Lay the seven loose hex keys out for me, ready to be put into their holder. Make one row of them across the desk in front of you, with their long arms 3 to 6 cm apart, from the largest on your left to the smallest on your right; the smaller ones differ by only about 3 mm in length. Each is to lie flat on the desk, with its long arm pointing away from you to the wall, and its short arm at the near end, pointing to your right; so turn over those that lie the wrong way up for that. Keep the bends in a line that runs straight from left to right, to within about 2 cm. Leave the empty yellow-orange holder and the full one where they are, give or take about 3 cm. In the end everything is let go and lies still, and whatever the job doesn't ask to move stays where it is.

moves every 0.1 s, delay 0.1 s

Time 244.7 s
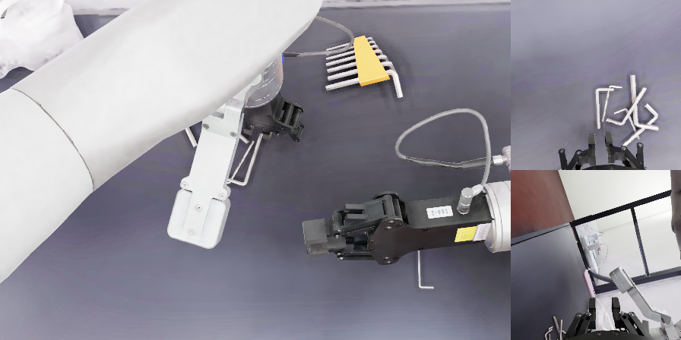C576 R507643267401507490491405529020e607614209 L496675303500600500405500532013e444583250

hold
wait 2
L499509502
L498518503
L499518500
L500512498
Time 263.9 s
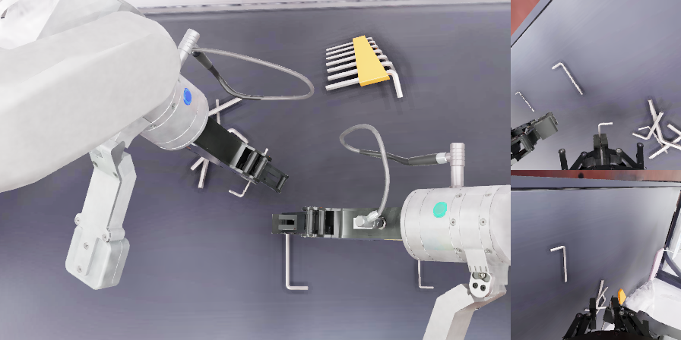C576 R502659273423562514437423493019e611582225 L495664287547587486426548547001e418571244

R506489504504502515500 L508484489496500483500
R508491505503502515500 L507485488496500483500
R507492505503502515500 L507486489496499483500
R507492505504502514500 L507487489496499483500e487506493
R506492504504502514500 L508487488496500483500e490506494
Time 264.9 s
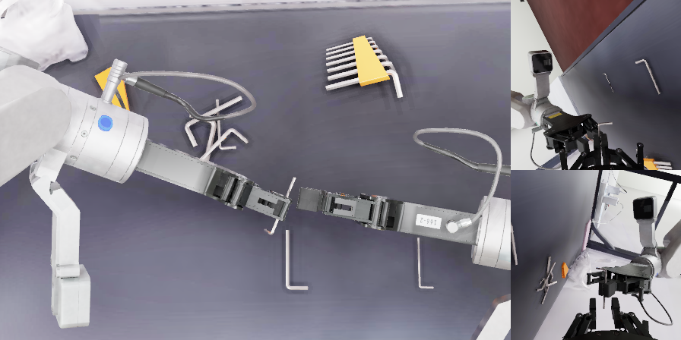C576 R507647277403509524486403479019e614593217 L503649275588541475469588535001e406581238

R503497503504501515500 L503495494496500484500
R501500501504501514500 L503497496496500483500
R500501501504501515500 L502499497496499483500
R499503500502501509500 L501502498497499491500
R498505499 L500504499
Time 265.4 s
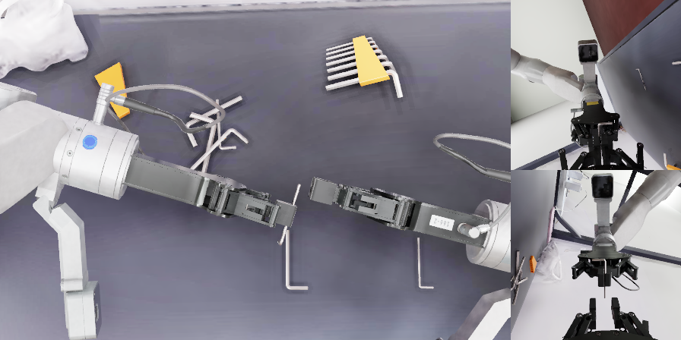C576 R508646278404487525506404472019e611600218 L504647274595518474490595529001e407588237

hold
hold
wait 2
R494498500500500500494
R489496499499499500494
R486495500
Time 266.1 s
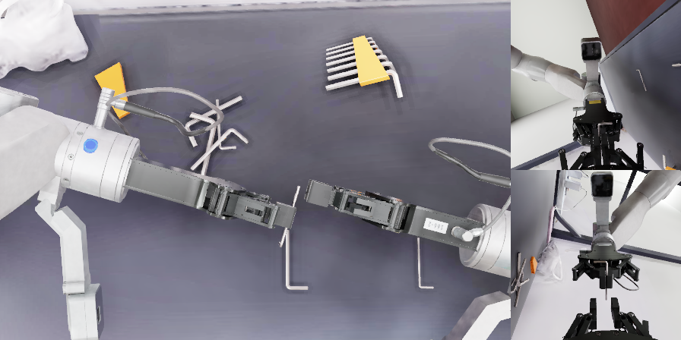C576 R506645278404487525506404473015e609601218 L504647274595517474490595529001e407589237

R486495503
R489496503
R493497502
R497498501501500500486
R499499501501500500486
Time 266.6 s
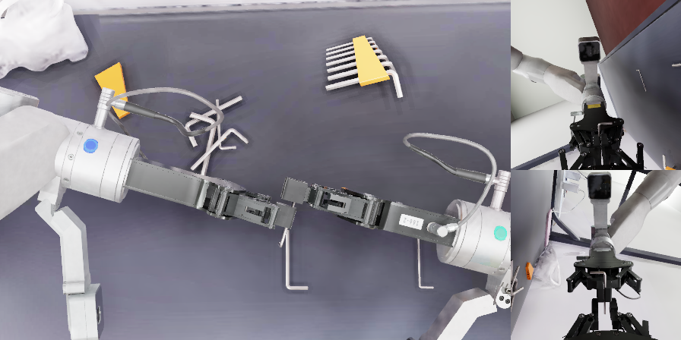C576 R502644278404487524506404473007e608602220 L504647274595518474490595529001e407589237

R500499501500500500493
hold
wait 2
L500500500500500500514
L500500500500500500514
L500500500500500500512
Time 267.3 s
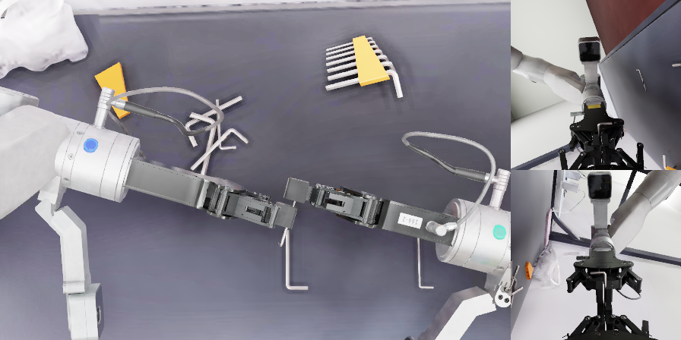C576 R502644279404487524506404473001e608602220 L504647274595517474490595529013e407589237

hold
hold
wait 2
L492499502
L483497504
R501502500499501492499 L473496508
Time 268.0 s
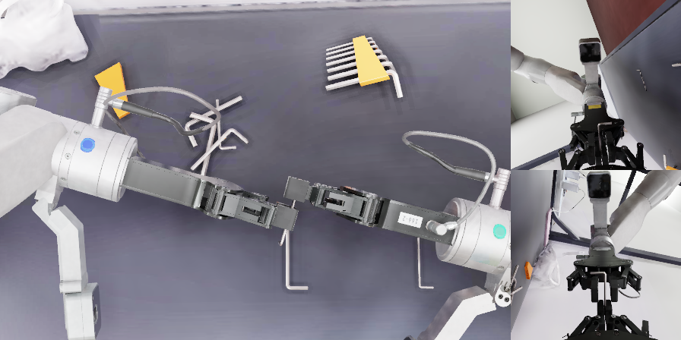C576 R502644279404487524506404473001e609600219 L501646274595517473491595529014e406589237

R503505499497501485499 L468495509e491501493
R507503499497501482499 L477499508502500508500e489495493
R509505499498501481499 L488502507503499515500
R510507499498502482499 L491501507504500518500
R512509499498502482499 L487502509504500518500
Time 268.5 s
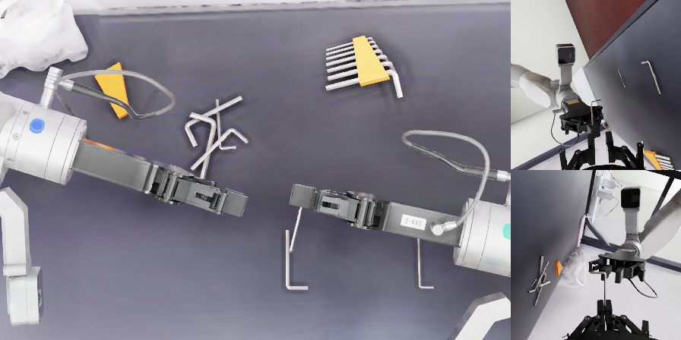C576 R504649278405519527475405479001e615592217 L491648278590536474473591533014e402585235

R512511498497501481499 L482507510504499518500
R512510499497501481499 L480510511503499518500
R511510499498501482499 L479512511503499518500
R511511498498502482499 L480512512504500518500
R511512498498502482499 L480513511504500518500
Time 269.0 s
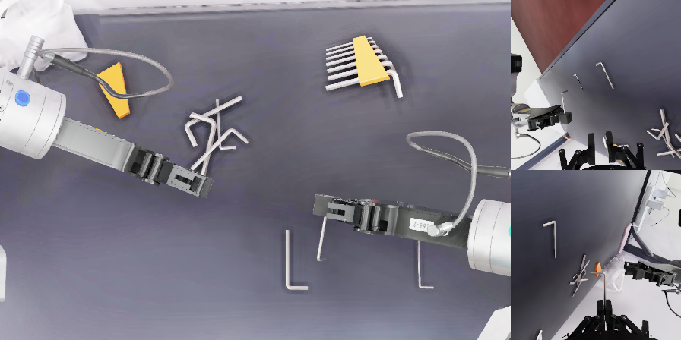C576 R511657276420554527441420488001e618584217 L480656285571568480442572539014e402576236

R510511497498501482499 L480514511504499519500
R510512498497501481499 L481514510503499518500e510480507
R508512497497501481499 L483513509503500518500e513479509
R507512497498501482499e492500511 L482513510504500520500
R508513497498501482499e490502512 L485511508504499519500
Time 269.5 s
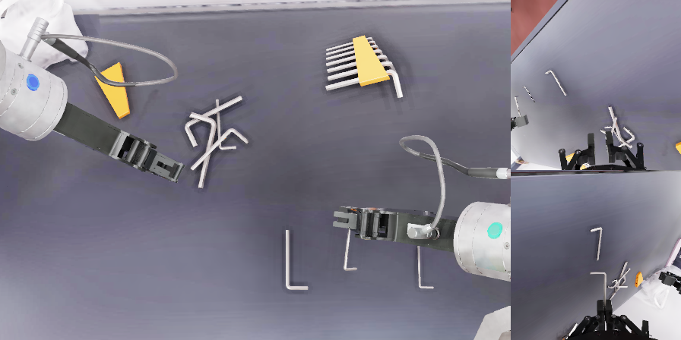C576 R517665275445580525417444494001e615580221 L470664291544589488421545542014e407569239

R507515496497501482499 L488509505504499518500
R507515496497500482499 L490509504504500518500e517483508
R507515498498500482499 L491508503504500519500e521483510
R509516499498501482499 L491507504504500519500
R507514498498501481499 L493505503504500518500
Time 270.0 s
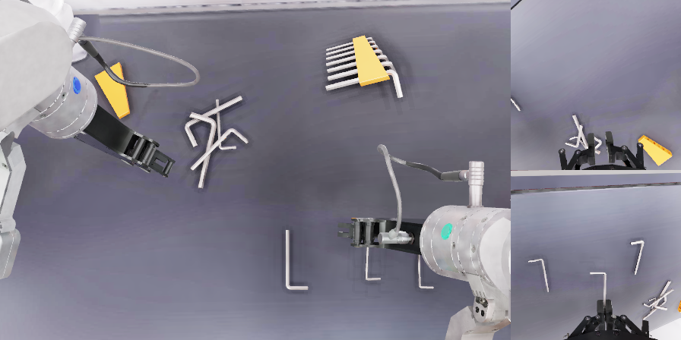C576 R523673273475595520403474499001e606581230 L464668294513599497410513543014e415563242

R505511498498501481499 L494504503505500519500
R501509499498501482499 L498502501502477512500
R501510500498501481499 L501500499500454503500e501502501
R498512500499500489499 L496499500499442501500e488510497
R496513500 L499500497498441499500
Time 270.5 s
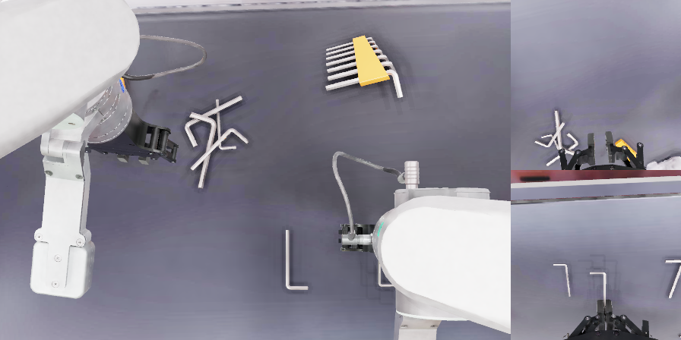C576 R524677272500599517400500501001e595581238 L463669295500600501400500491014e420560244

R501512500 L501501497499444499500
R501510499e495496503 L500501498500445500500e490512498
R500505500500501500514e495493504 L500500498500446500500e490514498
R501501502501500499510 L503501497499445499500
R501495501501500499507 L502500498499445499500
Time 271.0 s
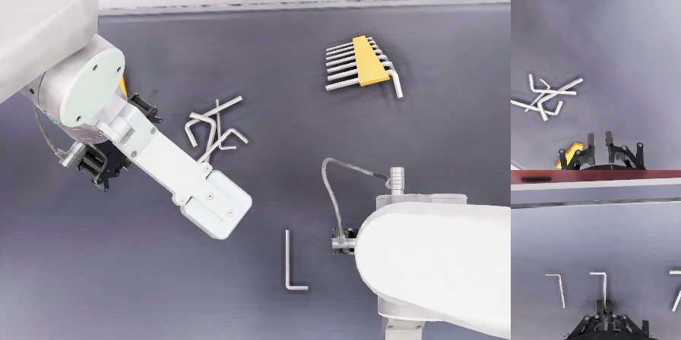C576 R525681272501599517400500502010e592580240 L462669294499600500467500406014e415566243

R500491499 L502500500500446499500
R500489499 L501500500500460499500
R501490501 L501501499500475499500
R501491501e499486502 L501501500500482500500
R501491501e498485502 L501500499500484500500
